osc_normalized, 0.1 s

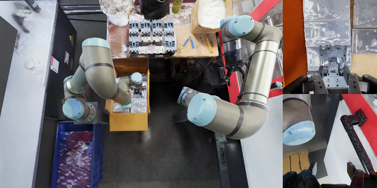R 89 -481 369, -86 -25 -44, 12 -95 30, 65. L 203 40 -134, 0 0 -100, 7 100 0, 45. Camera -143 21 1109, 24 -1 -97, -3 -100 0

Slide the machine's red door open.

[0.001, -0.078, 0.019, 0.022, 0.178, 0.180, -0.49, 0.000, 0.000, 0.000, 0.000, 0.000, 0.000, -0.03]
